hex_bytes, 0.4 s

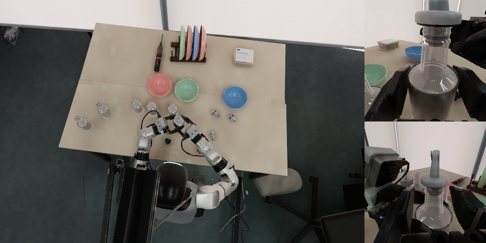R -14 1178 364, -70 -6 71, 71 -3 70, 44. L -8 1220 373, 94 -4 34, 34 -4 -94, 53. Camera 1367, 0 96 29, 100 0 0

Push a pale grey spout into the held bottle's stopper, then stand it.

8307FD7868027F48027547FC8008008007F97F47AD
